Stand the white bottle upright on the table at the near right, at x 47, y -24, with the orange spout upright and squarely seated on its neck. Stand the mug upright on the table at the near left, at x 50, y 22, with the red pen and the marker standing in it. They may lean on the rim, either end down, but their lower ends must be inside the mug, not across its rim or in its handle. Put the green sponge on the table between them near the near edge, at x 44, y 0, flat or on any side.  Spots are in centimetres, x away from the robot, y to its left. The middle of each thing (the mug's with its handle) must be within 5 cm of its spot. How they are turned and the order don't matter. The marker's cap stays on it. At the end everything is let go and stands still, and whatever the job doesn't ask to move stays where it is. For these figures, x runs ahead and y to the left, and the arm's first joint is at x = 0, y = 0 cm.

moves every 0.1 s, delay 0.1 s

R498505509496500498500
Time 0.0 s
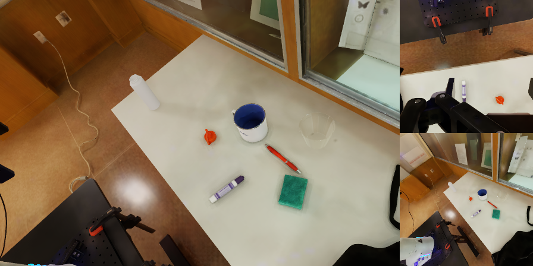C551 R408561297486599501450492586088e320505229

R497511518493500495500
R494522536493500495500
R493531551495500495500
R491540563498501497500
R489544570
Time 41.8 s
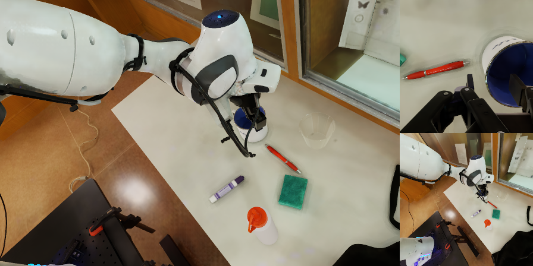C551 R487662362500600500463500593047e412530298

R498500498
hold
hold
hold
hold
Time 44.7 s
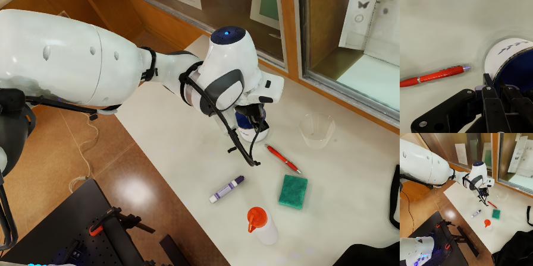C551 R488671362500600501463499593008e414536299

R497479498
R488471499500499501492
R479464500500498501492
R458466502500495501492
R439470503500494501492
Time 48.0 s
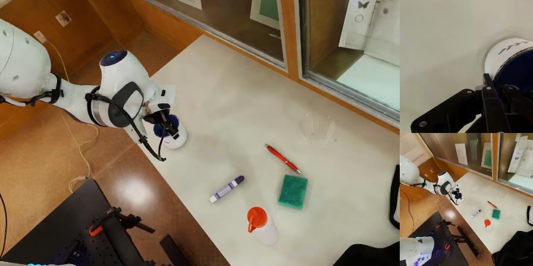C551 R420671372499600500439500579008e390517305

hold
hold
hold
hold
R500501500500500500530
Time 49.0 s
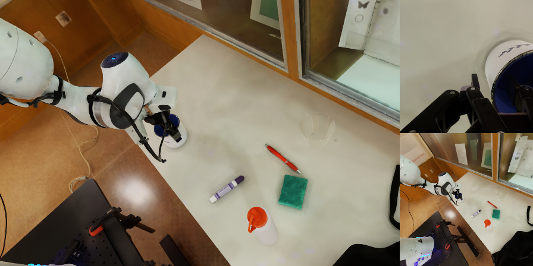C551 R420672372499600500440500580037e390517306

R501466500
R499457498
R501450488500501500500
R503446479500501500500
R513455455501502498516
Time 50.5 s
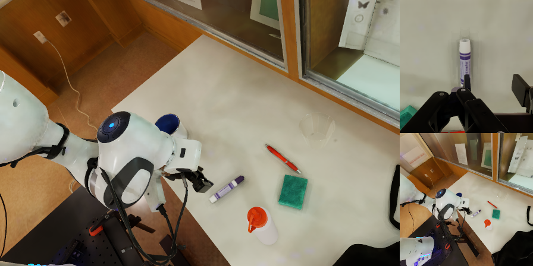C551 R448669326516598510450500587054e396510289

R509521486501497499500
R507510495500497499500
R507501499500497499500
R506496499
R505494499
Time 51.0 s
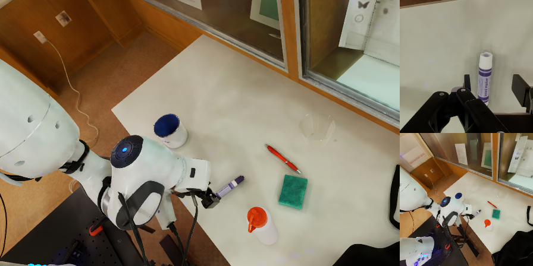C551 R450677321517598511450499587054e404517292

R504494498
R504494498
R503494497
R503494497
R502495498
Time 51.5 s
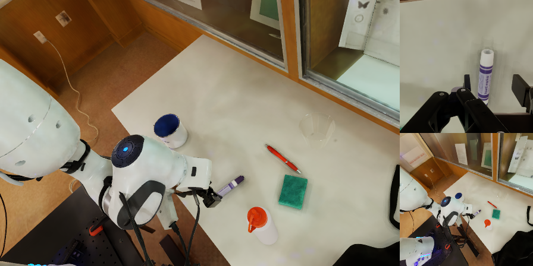C551 R451677321517598511448500585054e404517292

R500495499
R498497500
R496498500
R495500500
R495500499
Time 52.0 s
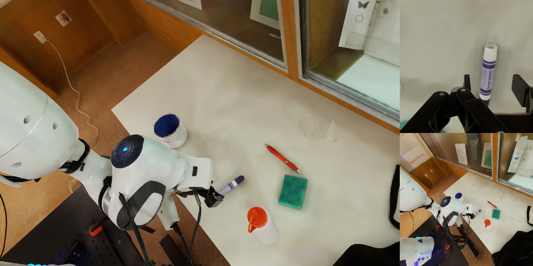C551 R452676321518598511447500585054e403516291

R497500499
hold
hold
hold
hold
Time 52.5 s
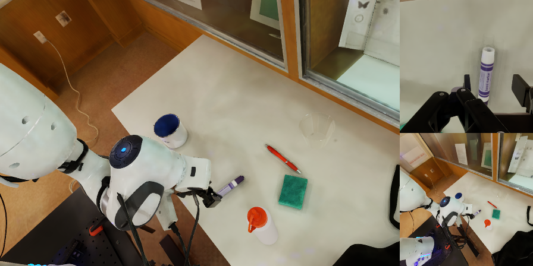C551 R451676321518598511448500585054e403516291

R499508499
R499515500
R499521500
R499527501
R502527503
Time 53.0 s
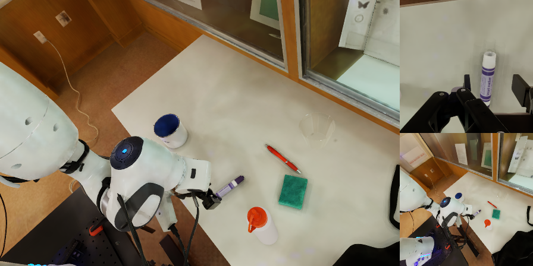C551 R450677320517598510448500586054e404517291

R505524506
R506520507
R507516508
R506513508501500498493
R506511508501500498493
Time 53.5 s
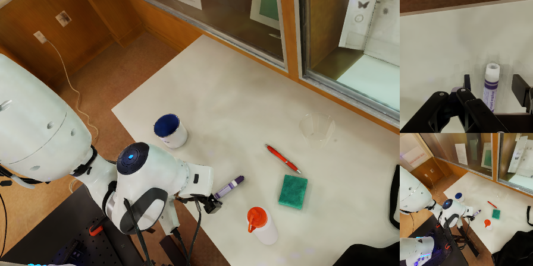C551 R449682319515598510449500586053e407521293

R506509507501499498488
R505508507501499498494
R505508507501499498489
R505509506501499498494
R504508505501499498488
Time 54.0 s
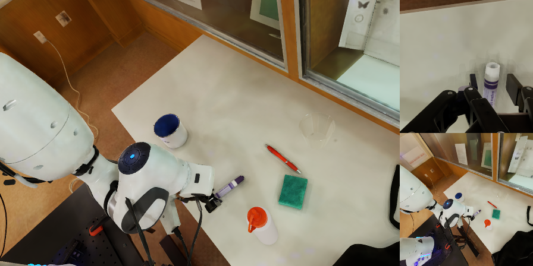C551 R449683320516598510448500586039e407522294

R504506503501500498492
R503503500500500499465
R503500499500501499471
R502498499500501500473
R501497499500501500482
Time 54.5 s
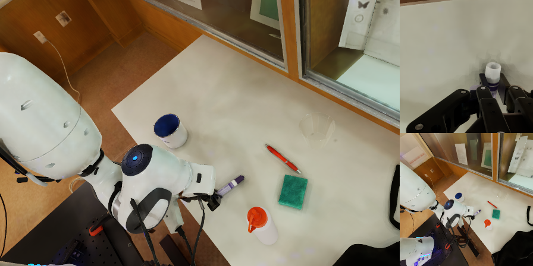C551 R450685321517598511448500585018e408524296

R500497498500501500482
R500497498500501500482
R499487499
R499478500
R493465506497500505490
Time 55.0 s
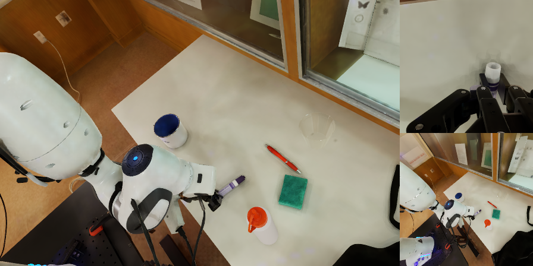C551 R451685321518598511448500585018e407523295

R485456511494500510490
R474445523490500517490
R469437532488500521490
R469434536485500524490
R468437537484500525490
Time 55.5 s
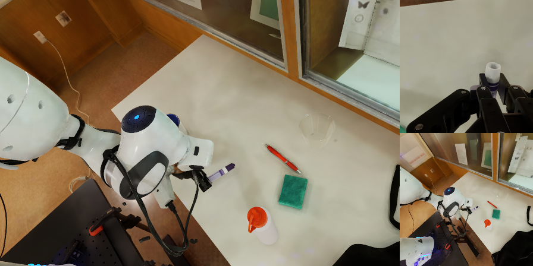C551 R445672330501600501448500585018e401513288

R467443539484499527490
R466449541484498529490
R467454543484498530490
R468458545483498530490
R467462549483499530490
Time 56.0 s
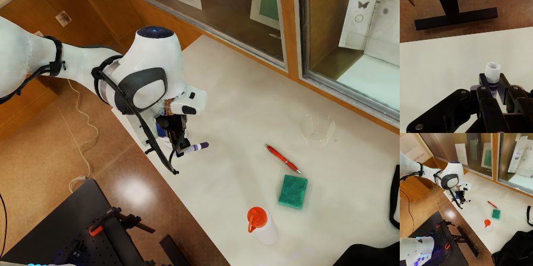C551 R431650344469593480448501585018e396509287

R466465552483499530490
R465467554483500529490
R464467556483501528490
R467473556485502523490
R469478556487502519490
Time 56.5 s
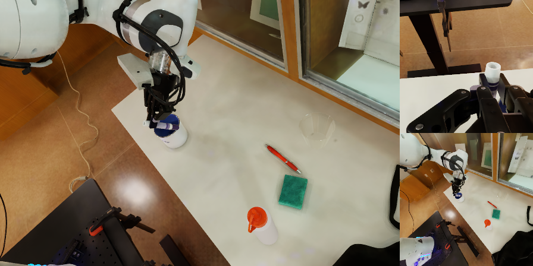C551 R415635362441571462446499584018e404523300

R479496545491502512490
R487510534494502507490
R496523519496502504490
R501529509496502503490
R505532503497502502490
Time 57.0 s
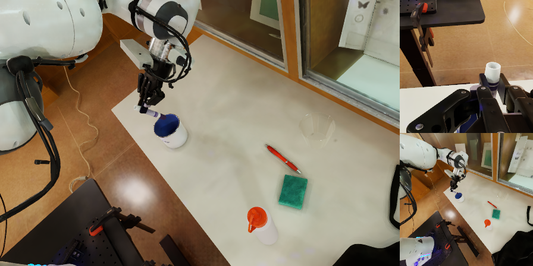C551 R406637377433561457445498584018e406540311

R507534501497502501490
R508537501
R510539502
R510540503
R510541503
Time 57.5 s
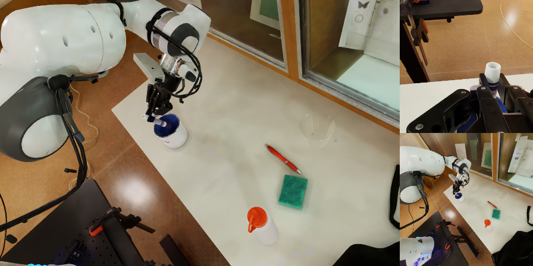C551 R406650377430557458448498585018e409550315

R511536502
R511530500
R511522499
R511515499500498498490
R511509498500498498490
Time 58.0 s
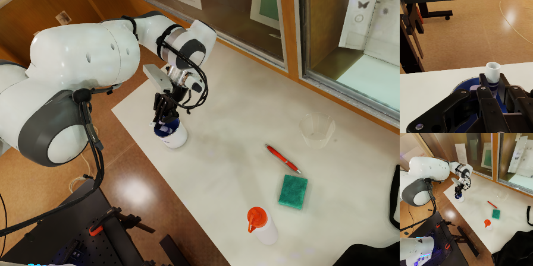C551 R406661378429557458449499586018e409558317

R511505498500498497490
R511503496500498497490
R510502496500498497490
R510503495500497498490
R510503495500497498490
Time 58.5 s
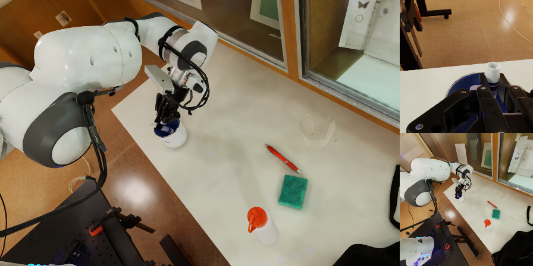C551 R406662379429557459449499586018e409560317

R508502496
R505501497
R502500498
hold
hold
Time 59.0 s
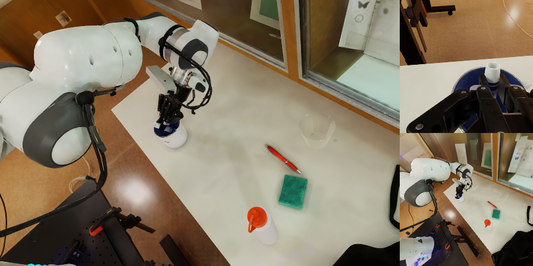C551 R409663378431559457447499585018e409560317

hold
hold
R499498499
hold
hold
hold
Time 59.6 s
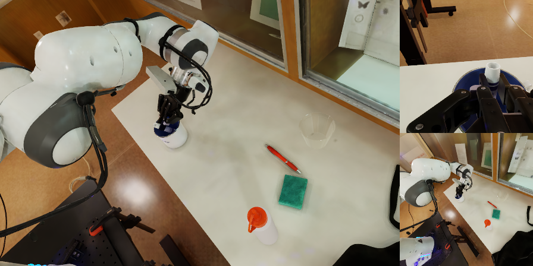C551 R409663378431558457447499585018e409560317

hold
R500499500500501500518
R500499500500501500518
R500498500500501500518
R500497500500501500511
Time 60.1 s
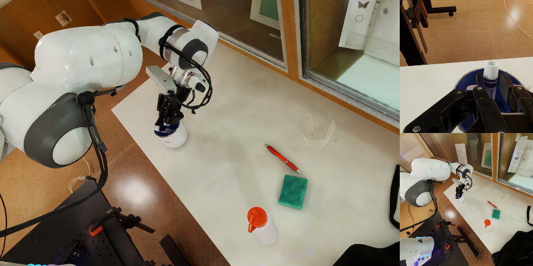C551 R409663378431558457447499584029e409560317

R503490502
R507483505
R511474507
R513469509
R517468508501493498500
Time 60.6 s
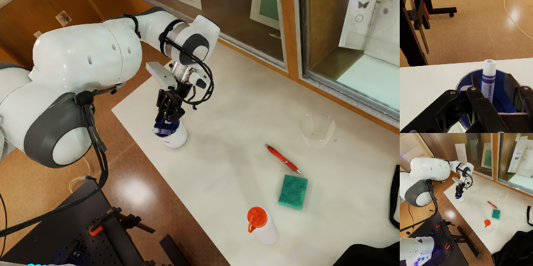C551 R411659379431558457446499584036e409560318

R521470506502485496500
R532480501506471492500
R542491497509460490500
R547502493512451490512
R550506489514447491512
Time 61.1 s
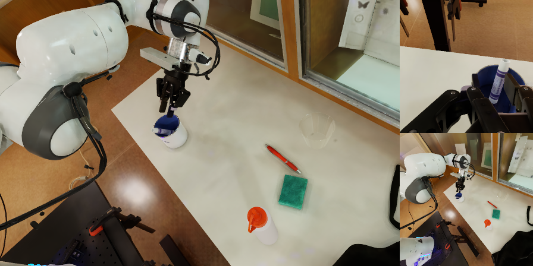C551 R422649378451566443424499564037e404559321

R551509486516445494510
R551507480517443496500
R549505472517443499500
R546505466516443501500
R541509457514445505500
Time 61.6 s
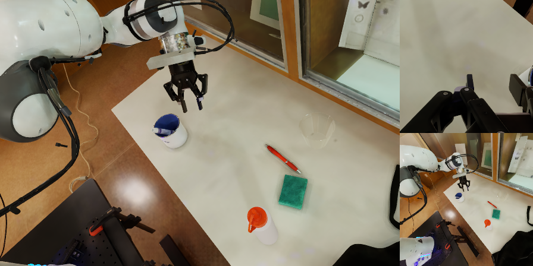C551 R445653380502582442400502499048e400547320

R535517449512446508500
R531524448509456509500
R534523455509466508500
R543522460507479505500
R552523465505488503500
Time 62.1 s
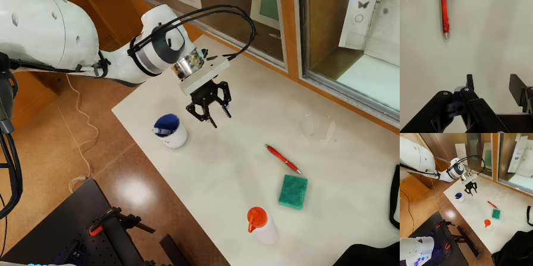C551 R466660366524589461416499446048e406532306

R557527468504493502500
R560533473504496502500
R554536482504497502500
R548537489504498501500
R533531498504498501500
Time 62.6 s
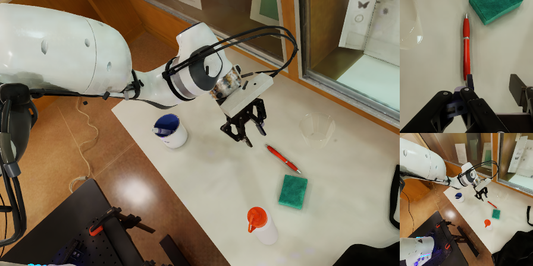C551 R488669350525589462419498441048e414536301

R520525505505498500500
R509516510505498500500
R504509511505498500500
R501505510504499500500
R500504509504499501500
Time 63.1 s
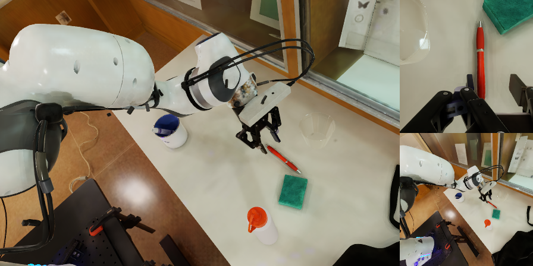C551 R495675348525589463420498441048e418543301

R499504508504499501500
R498505508504499501500
R497505507503499501500
R497504505
R498502503
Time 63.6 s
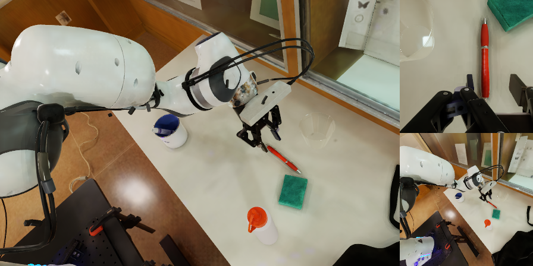C551 R495676350526590465420499440048e418544301

hold
hold
hold
hold
hold
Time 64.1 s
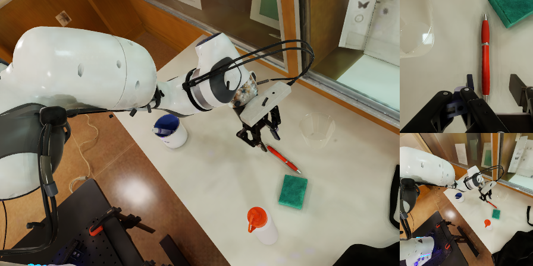C551 R495676351525591466420499440048e419544300

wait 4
R500509500
R500519501
R500524501
R501526501
R503520501
R504514501
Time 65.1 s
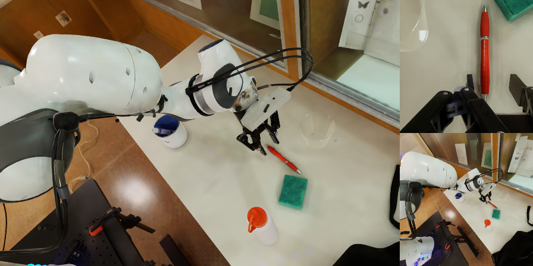C551 R494682351523591466420498439048e419547301

R505508501500500497494
R505504501500500497494
R505501500500501497488
R504500499500501497493
R504500499499501498488
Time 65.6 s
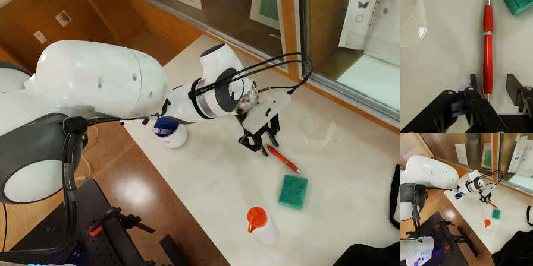C551 R494685351524591467421498439037e420550301

R504501498499501498494
R503501499499501498489
R502501500499501498494
R500500501500501498473
R500500501500500499478
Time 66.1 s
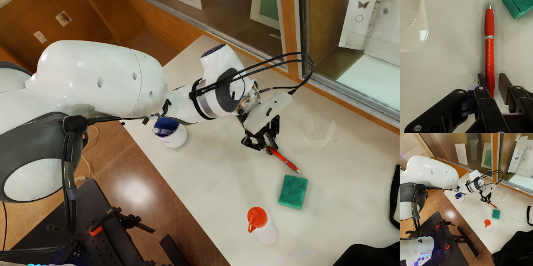C551 R495685351525591466421499439021e420550302

R500500500500500500480
R500500499500500500488
R500500499500500500488
R500499499500500500488
R500489500
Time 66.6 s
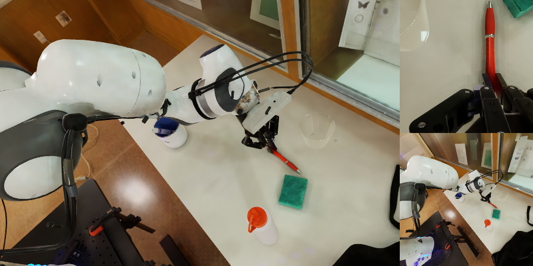C551 R495685351526591466420500439012e419550302

R500479500
R491463503
R482448506
R464437510500501502490
R448430511499502503490
R437432511504512507490
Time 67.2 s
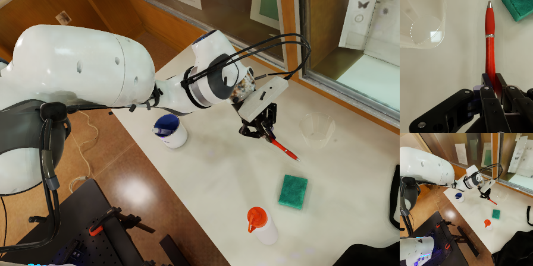C551 R495673356528591469421503439012e417543301

R432436509508521511490
R433442507514530513490
R437447505518535513490
R439452504521539512490
R440455505524541510490
